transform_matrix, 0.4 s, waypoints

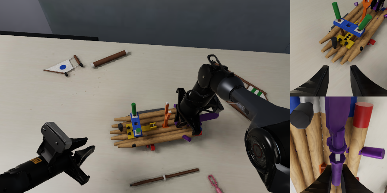R 336 -108 77, -15 22 -96, -95 -29 8, 11. L 199 150 153, 66 -51 -55, -61 -79 0, 26. Camera -8 -31 734, 55 6 -83, 10 -99 0
right matrix: 0.257 -0.955 -0.148 0.336 -0.932 -0.286 0.222 -0.108 -0.255 0.081 -0.964 0.077; gripper: 0.011
left matrix: 0.436 -0.607 0.664 0.199 -0.336 -0.795 -0.506 0.150 0.835 -0.003 -0.551 0.153; gripper: 0.026

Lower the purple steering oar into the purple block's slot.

right matrix: 0.262 -0.956 -0.133 0.336 -0.930 -0.287 0.231 -0.106 -0.259 0.063 -0.964 0.071; gripper: 0.000
left matrix: 0.437 -0.607 0.664 0.199 -0.337 -0.795 -0.505 0.150 0.834 -0.003 -0.551 0.153; gripper: 0.027
